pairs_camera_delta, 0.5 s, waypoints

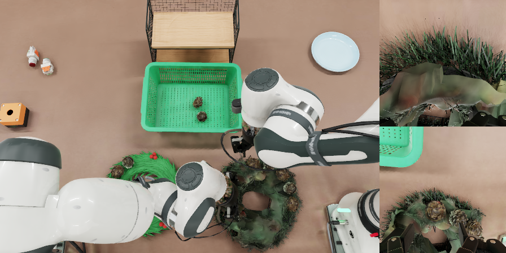R 202 79 931, 17 51 84, 98 -15 -11, 68. L 161 236 992, 45 33 83, 3 -93 35, 89. Camera 1051, -2 -36 -93

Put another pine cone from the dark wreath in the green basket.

R: position x=+108 y=+132 z=-23 rotation rx=-6.0 ry=-0.8 rz=-5.5 grip=+5 | L: position x=-4 y=+6 z=+15 rotation rx=+0.0 ry=-1.1 rz=+0.6 grip=-1
